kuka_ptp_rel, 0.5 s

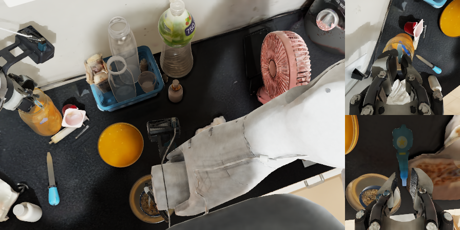R joints 43 -93 -51 -115 124 35 -23, 337 -49 21, 29 -5 -95, -16 -99 1, 23. L joints -34 -57 35 -74 -13 -28 -55, 557 195 178, 23 -20 -95, -87 -49 -11, 4. Camera 178 15 896, 31 -11 -94, -34 -94 0

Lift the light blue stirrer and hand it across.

R: PTP_REL {A1 0.03, A2 0.07, A3 0.06, A4 0.08, A5 -0.01, A6 0.07, A7 0.06}
R: GRIP(23.5)
L: PTP_REL {A1 1.87, A2 -0.19, A3 0.08, A4 0.04, A5 1.75, A6 0.74, A7 1.87}
L: GRIP(0.0)
